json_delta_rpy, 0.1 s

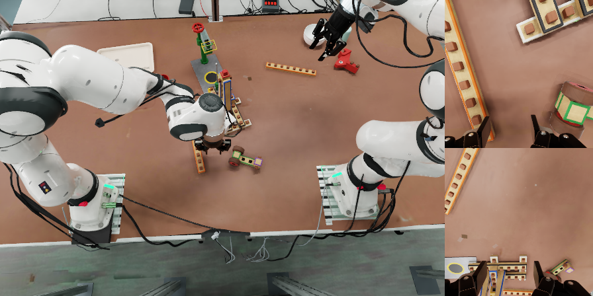R 422 -375 303, -15 33 -93, -95 -30 4, 63. L 132 35 79, -2 1 -100, -7 -100 0, 54. Camera -257 11 1030, 39 -1 -92, -5 -100 -1

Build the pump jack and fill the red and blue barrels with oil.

{"left": {"position": {"x": 0.5, "y": 7.9, "z": -1.5}, "rotation": {"roll": -0.2, "pitch": -0.1, "yaw": 1.5}}}
